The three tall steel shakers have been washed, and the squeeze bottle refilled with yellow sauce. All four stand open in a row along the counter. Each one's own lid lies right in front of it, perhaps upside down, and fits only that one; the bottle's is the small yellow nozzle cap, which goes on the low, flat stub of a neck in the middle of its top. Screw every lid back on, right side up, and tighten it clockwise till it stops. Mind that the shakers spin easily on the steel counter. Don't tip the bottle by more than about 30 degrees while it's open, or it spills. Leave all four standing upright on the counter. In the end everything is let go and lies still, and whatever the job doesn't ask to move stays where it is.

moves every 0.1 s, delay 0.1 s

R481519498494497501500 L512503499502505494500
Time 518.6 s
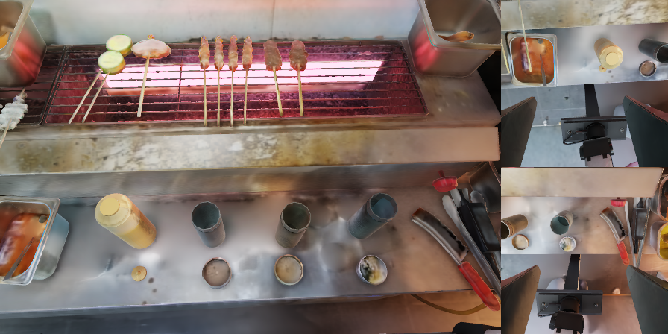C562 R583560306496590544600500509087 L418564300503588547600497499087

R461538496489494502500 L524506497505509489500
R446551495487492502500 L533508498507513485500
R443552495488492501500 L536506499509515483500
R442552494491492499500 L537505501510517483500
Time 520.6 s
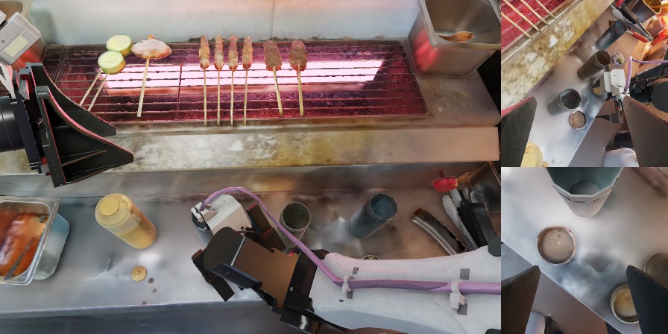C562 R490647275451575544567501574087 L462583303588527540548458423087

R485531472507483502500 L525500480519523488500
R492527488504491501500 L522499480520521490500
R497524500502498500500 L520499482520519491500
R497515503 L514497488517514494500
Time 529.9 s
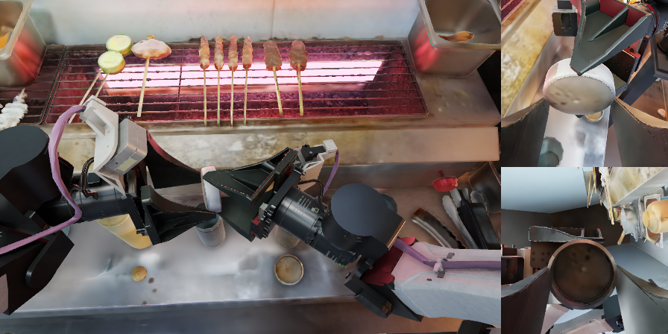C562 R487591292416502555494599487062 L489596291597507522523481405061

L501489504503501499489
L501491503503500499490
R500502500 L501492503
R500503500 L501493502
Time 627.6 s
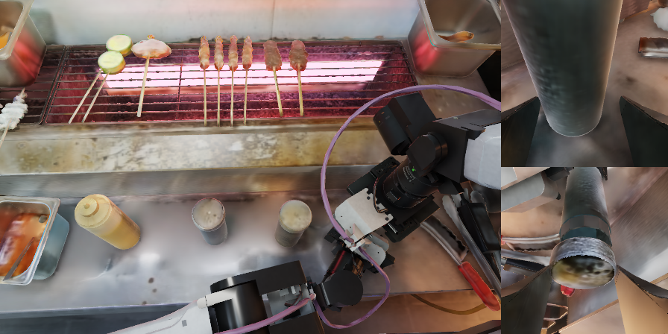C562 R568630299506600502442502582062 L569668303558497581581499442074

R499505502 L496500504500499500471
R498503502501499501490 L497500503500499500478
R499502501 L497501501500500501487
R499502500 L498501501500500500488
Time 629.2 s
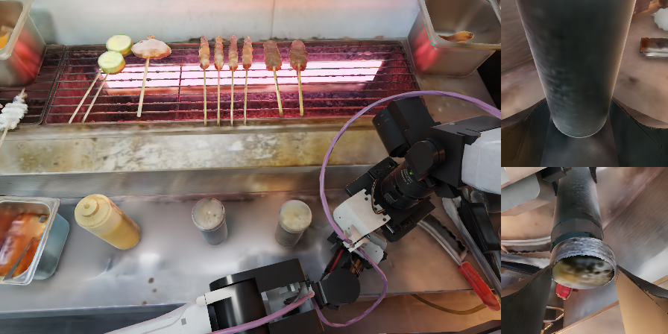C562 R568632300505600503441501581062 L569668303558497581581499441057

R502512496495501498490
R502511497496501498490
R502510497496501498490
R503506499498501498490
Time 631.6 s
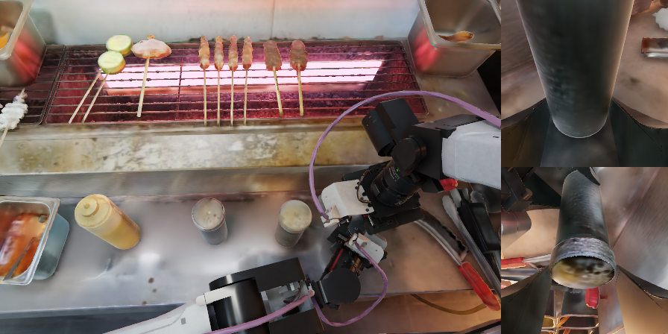C562 R568636299506600499487502599062 L569668304558497581581500442057

R499512498499557502490
R499513498499555502490
R499513498499553503490
R500513498498540503490
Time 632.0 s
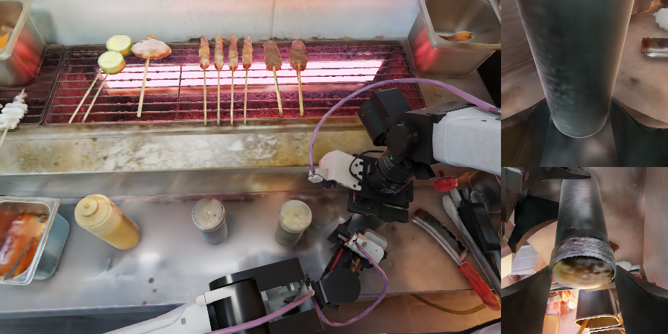C562 R567637299505600497539501592062 L569668304558497581581500442057

R501511499499525503490
R501509499499512502490
R501507499499505502490
R502507499498503501490
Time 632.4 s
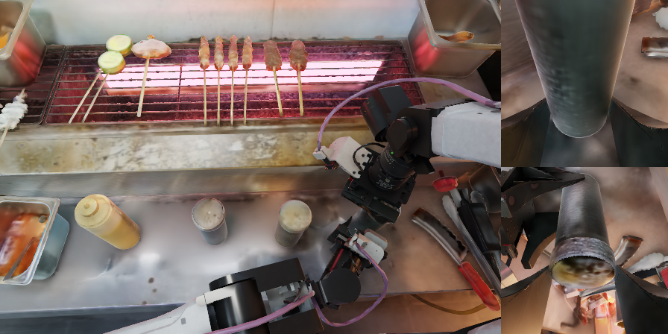C562 R567638299504600497551501586062 L569668304558497581581500442057

R502507499498503501490
R502507499498502501490
R502507499
R502507499
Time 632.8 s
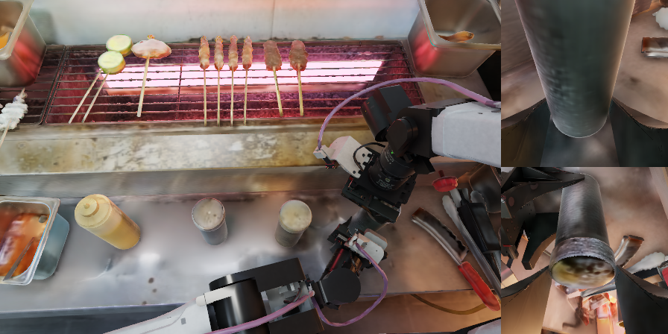C562 R567638299504600497552501586062 L569668304558497581581500442057

R502507499
R501493502498496501514
R500478504498491501514
R500480505500472501511
R498485512504456503500
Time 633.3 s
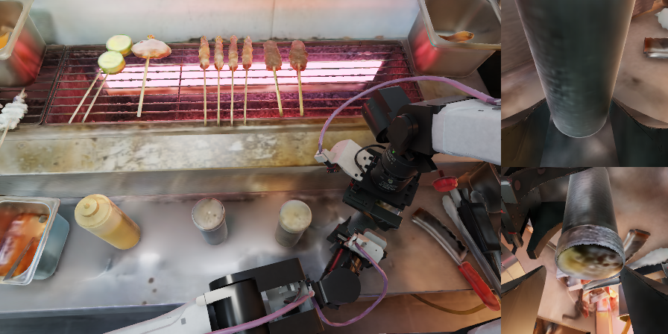C562 R568636297506599491546505589075 L568668304557497582582500443057

R497490510504438503500 L502500499
R496494505502426502500 L502500499
R493495504502425502500 L502500499
R492495506502429502500 L502500499
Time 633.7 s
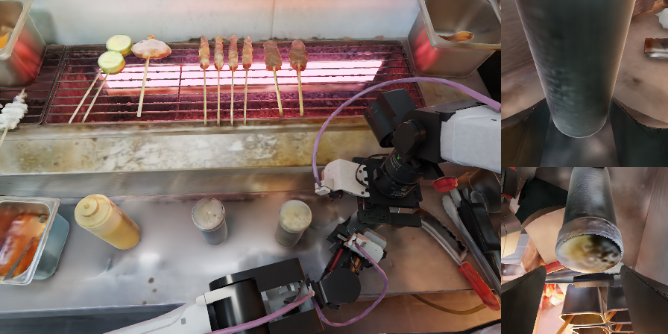C562 R570635297508600495487506599075 L568668304557497582582500443057

R493496505502446502500 L502500499
R494498502502461502500 L502500499
R495505501502481502500 L502500499
R496512499502495503500 L502500499
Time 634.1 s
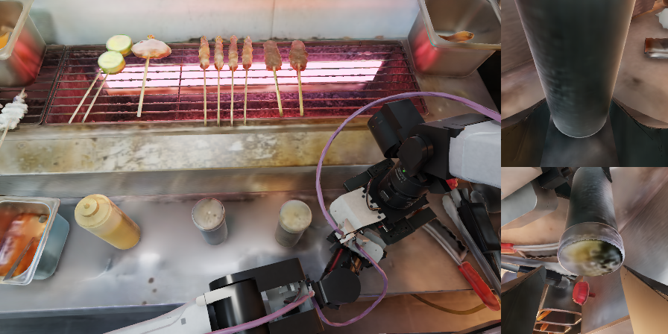C562 R570635299508600499448505585075 L568668304557497582582500443057

R496511499
R496509499
R496505500499500502494
R495502500499500502494
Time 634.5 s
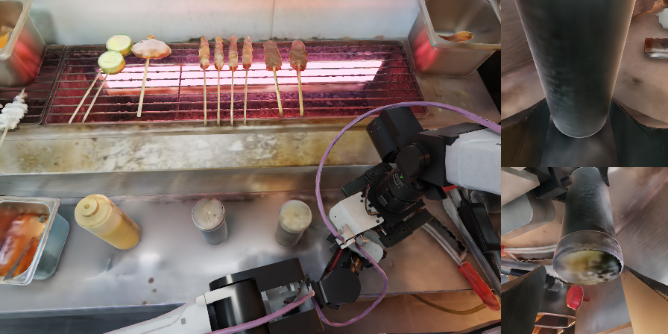C562 R570638299508600500448504585073 L568668304557497582582500443057

R496501500500502502477
R496501499500505502480
R497505497499516502488
R497508497499526502489
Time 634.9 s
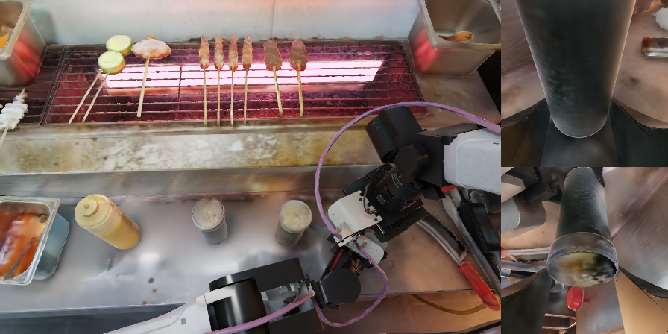C562 R570638300507600501452503588062 L568668304558497581581500442057

R496509497499536503489
R496510497498543503490
R495509497498545503490
R494508498499544503490
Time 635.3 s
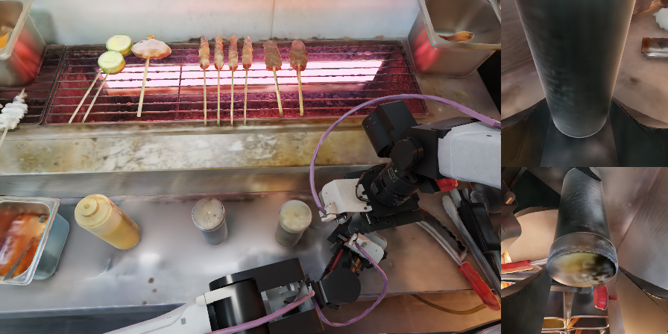C562 R569638299508600499488502599062 L568668304558497581581499442057

R494508499499543503490
R493508500499542504490
R493508500500541504490
R494508501500541505490
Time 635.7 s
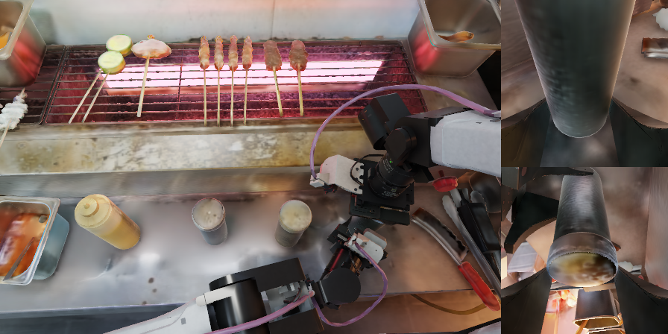C562 R568638299507600496532501595062 L568668304558497581581499442057

R495509502500530505490
R496509502500521504490
R500500500500500500490
R500500500500500500490
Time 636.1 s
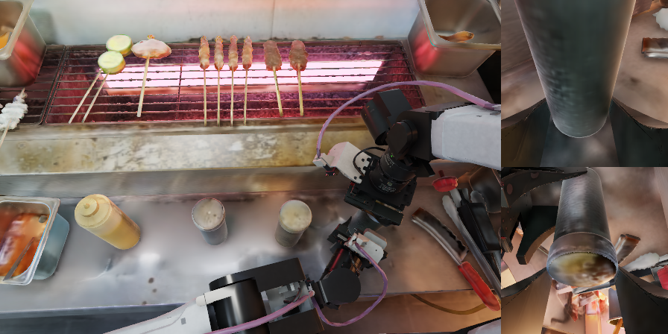C562 R568638298506600496545501589062 L568668304558497581581499442057

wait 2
R499503501
R499505501500498501490
R499506501
R499507500
R499507500500503501490
R499507500500508501490
R499507500500510501490
R499507500500513501490
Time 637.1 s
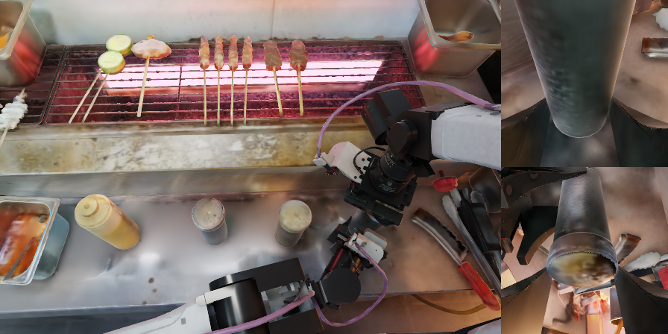C562 R568638298506600496547501588062 L568668304558497581581499442057

R499507500500512501490
R499507500500510501490
R499507501500508501490
R500507501499507501490
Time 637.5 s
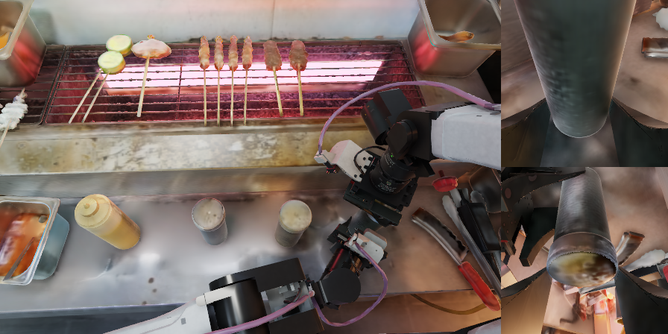C562 R568638298506600496550500586062 L568668304558497581581500442057

R500507501499507501490
R500507501500507501490
R500507501500506501490
R500507501500506501490
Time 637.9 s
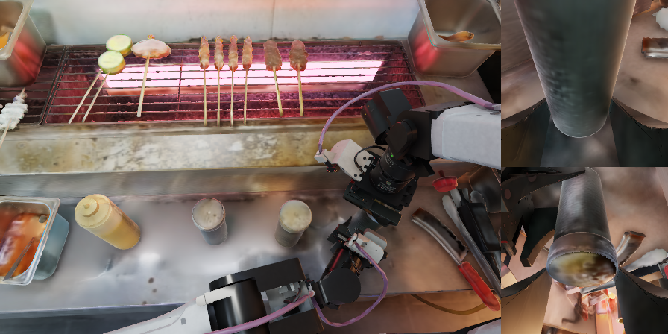C562 R568638298506600496551500586062 L568668304558497581581500442057

R500507501499508501490
R500507501499511501490
R500507501499513501490
R500507501500514501490
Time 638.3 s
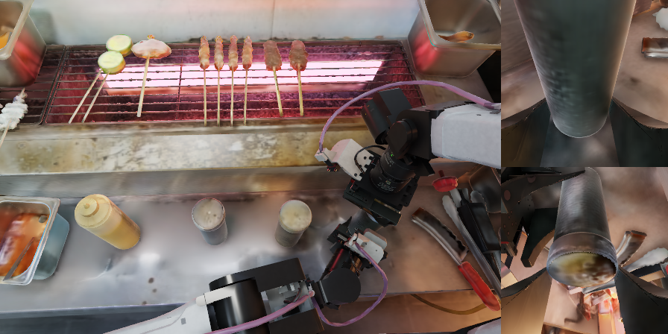C562 R568638298506600495555501584062 L568668304558497581581500442057

R500507501500512501490
R500507501500510501490
R500507501500508501490
R500507502500508501490
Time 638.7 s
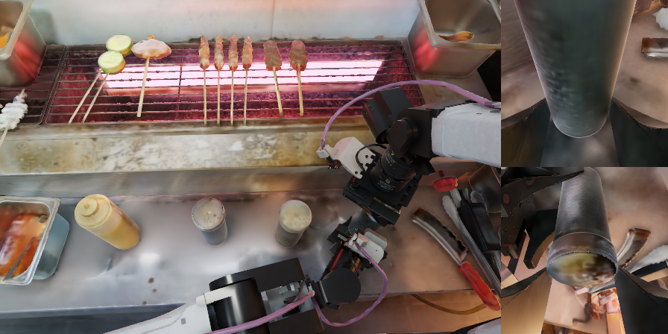C562 R568638298506600495557501582062 L568668304558497581581500442057

R500507502500507501490
R500507502500507501490
R500507502499507501490
R500507502499506501490
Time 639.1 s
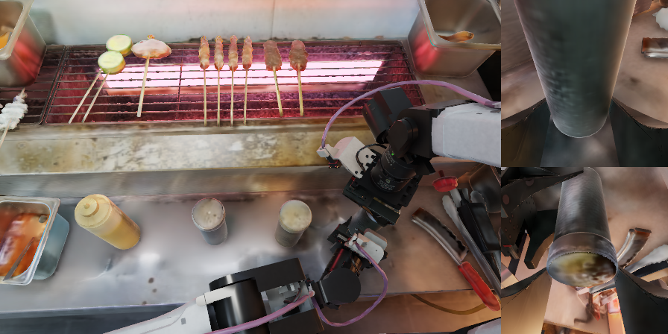C562 R568638298506600495558501581062 L569668304558497581581500442057

R498502503500500502518
R496497504500493503518
R493495506500484505515
R489492508500476508500
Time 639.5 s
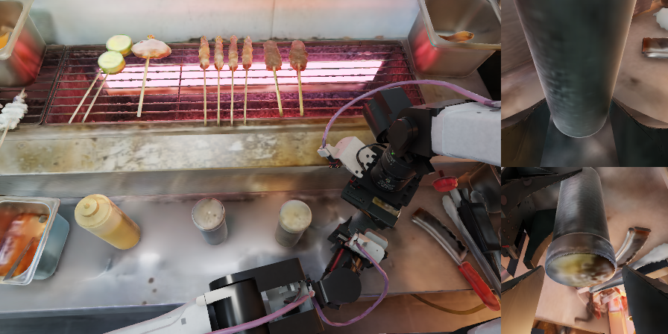C562 R568638298506600495556501583079 L569668304558497581581500442057

R491493507500459507500
R493494506501446505500
R494496505502447504500
R492499502501453503500
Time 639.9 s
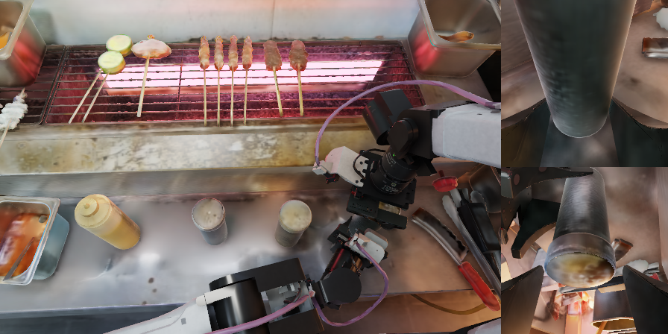C562 R569638298506600493514506599080 L569668304558497581581500442057

R492499504502473503500
R492498505503490504500
R492497505504497504500
R493496503503498503500
